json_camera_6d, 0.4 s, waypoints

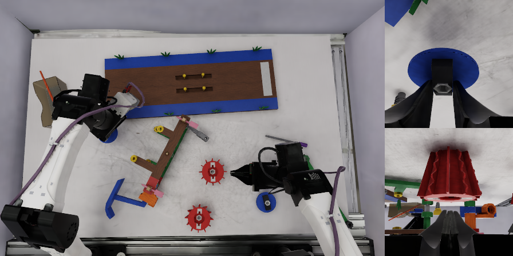R 135 139 738, -51 10 85, -2 99 -13, 0. L -275 14 770, 0 12 99, 76 65 -8, 17. Camera 841, 1 -13 -99
{"right": {"position": [0.135, 0.139, 0.738], "rotation": [0.860, 0.085, 0.503, -0.023, 0.991, -0.129], "gripper": 0.000}, "left": {"position": [-0.275, 0.014, 0.770], "rotation": [0.650, -0.754, 0.093, 0.760, 0.645, -0.079], "gripper": 0.017}}

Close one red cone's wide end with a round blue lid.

{"right": {"position": [0.134, 0.138, 0.744], "rotation": [0.863, 0.065, 0.501, 0.000, 0.992, -0.128], "gripper": 0.017}, "left": {"position": [-0.275, 0.015, 0.772], "rotation": [0.651, -0.753, 0.096, 0.759, 0.646, -0.079], "gripper": 0.000}}
